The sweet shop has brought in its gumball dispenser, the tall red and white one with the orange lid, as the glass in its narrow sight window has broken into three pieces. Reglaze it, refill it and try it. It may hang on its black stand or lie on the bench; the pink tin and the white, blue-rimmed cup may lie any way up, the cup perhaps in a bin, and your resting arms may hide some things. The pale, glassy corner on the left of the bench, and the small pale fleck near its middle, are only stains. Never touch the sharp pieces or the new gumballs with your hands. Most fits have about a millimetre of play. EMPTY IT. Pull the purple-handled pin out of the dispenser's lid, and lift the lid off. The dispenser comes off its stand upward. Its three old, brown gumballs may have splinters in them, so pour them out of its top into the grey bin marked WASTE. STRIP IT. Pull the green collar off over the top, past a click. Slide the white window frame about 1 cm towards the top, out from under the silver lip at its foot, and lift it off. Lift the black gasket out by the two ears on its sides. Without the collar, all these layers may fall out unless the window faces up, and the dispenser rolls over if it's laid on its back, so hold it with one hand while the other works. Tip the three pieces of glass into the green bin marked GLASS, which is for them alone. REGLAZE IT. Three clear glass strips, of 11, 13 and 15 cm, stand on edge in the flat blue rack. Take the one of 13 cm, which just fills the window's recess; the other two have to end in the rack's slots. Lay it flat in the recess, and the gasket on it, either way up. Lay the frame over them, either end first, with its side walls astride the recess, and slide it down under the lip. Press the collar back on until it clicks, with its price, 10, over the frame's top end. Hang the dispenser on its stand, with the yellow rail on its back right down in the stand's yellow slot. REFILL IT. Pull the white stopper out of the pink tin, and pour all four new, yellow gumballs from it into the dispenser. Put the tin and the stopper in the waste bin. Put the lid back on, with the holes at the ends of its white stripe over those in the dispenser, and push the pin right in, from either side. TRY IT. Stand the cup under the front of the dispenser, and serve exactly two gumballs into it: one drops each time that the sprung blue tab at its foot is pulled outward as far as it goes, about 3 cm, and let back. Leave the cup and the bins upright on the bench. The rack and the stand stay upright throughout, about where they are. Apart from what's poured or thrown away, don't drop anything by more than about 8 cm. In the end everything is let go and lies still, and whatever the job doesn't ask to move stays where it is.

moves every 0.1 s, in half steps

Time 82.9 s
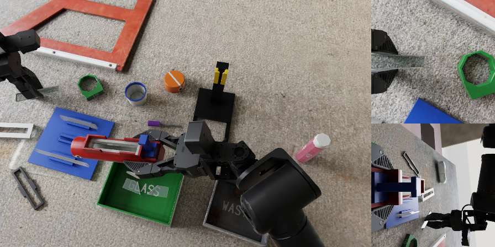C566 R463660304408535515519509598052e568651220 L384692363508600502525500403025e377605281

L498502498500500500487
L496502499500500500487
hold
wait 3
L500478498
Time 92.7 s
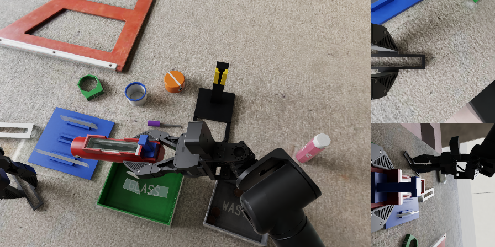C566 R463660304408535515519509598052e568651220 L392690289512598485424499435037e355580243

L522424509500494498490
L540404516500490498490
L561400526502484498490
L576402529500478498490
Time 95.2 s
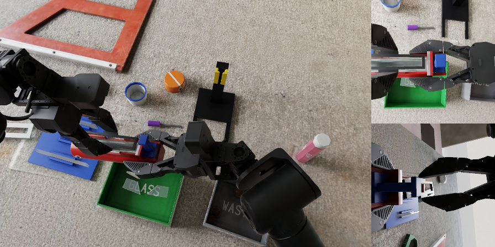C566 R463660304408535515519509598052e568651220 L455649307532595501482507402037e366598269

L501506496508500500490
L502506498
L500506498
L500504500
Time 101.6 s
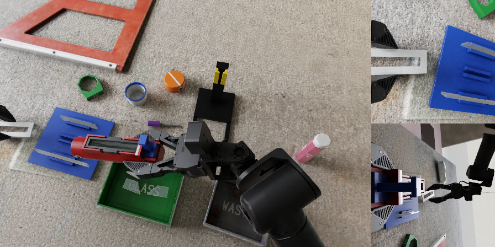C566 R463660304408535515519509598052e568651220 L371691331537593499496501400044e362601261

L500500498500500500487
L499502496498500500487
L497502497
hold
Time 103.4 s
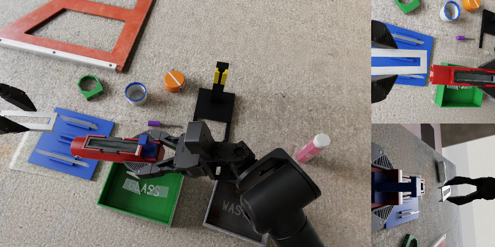C566 R463660304408535515519509598052e568651220 L408652320545589491489495401044e357574249

L606430469497508495490
L613446465497508495490
L620456466499508494490
L627472464498508492490
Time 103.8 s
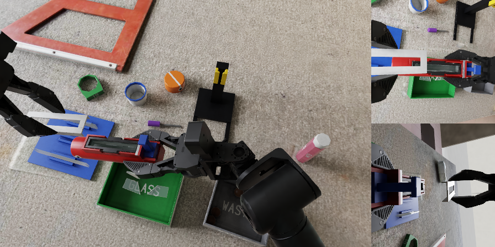C566 R463660304408535515519509598052e568651220 L431642314548587487485493401044e358576251

L629482464498508492490
L611502466497508495490
L592512472499506494490
L555524482
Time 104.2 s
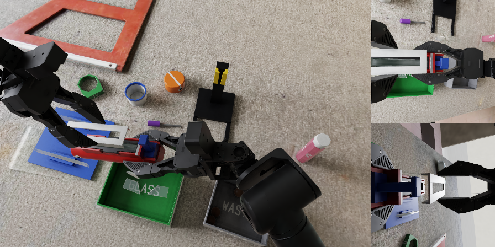C566 R463660304408535515519509598052e568651220 L451644308551584483481492402044e360591260

L525532491
L503524495
L501510494
Le500508502
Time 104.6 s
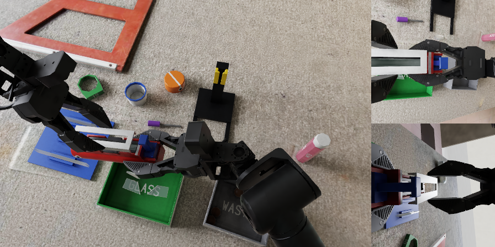C566 R463660304408535515519509598052e568651220 L453647307551584483481492402044e361593260

Le502510502
hold
hold
hold
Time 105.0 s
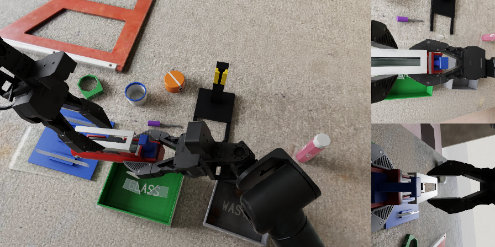C566 R463660304408535515519509598052e568651220 L453647307551584483481492402044e361595261

hold
L502502500493502504490
L502504502485504505490
L511502502484504503490
L507502505486502503490
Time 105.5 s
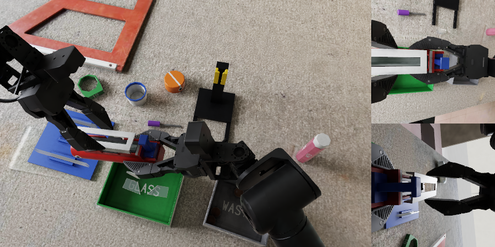C566 R463660304408535515519509598052e568651220 L453648307547584474479482404044e365604265

L506506501492500502490
L504512501
L502510500
L502506498
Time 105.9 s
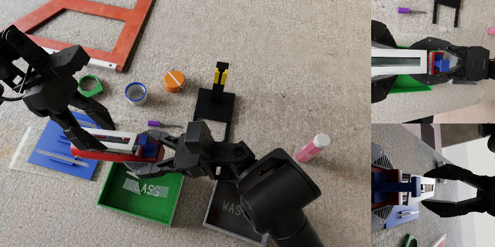C566 R463660304408535515519509598052e568651220 L454649307547584472480480404044e367606267

L500504498
L499502496
L499502494502500500490
L499500494
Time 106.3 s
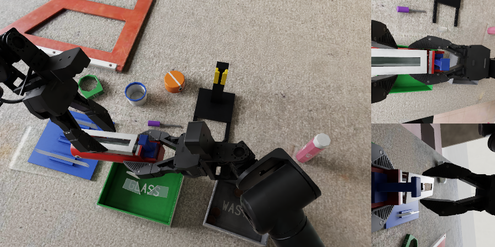C566 R463660304408535515519509598052e568651220 L454650306547584473480481404044e366604266

L499502496510500498490
L502504498518498496490
L499506496516498497490e474450473
L499508496510498498490e481452478
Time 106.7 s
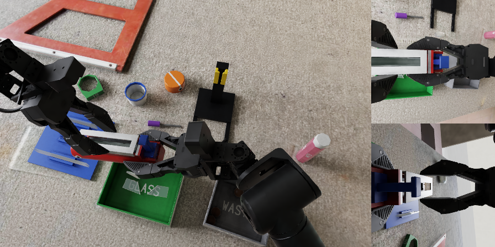C566 R463660304408535515519509598052e568651220 L455650306550585482481491402044e362598262

L498512498503498495490
L500516498500500492490
L498516498
L498510498
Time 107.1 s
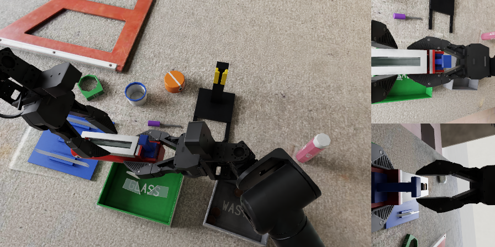C566 R463660304408535515519509598052e568651220 L455652306553583483480493402044e360593260

L506502499
L512500497
L516496497
L516496497
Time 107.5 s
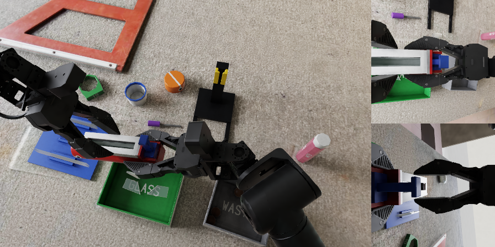C566 R464660304408536515519509598052e568651220 L457652306553583483481492402044e361596261

L510498498
L504500499
hold
hold
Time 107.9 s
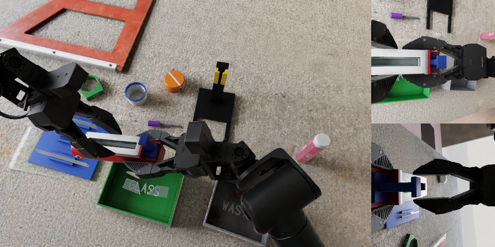C566 R464660304408536515519509598052e568651220 L457652306553583483481493402044e362597261

L502500498498500498514
L502500498498500498514
L502500498500500500512
L500500500500500500505
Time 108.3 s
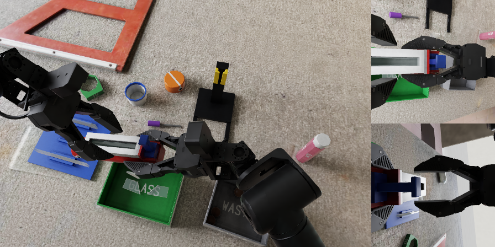C566 R464660304408536515519509598052e568651220 L458652305554583483481492402057e362597261

L495478503
L491456506
L477454534510508510500
L465462557516516519500
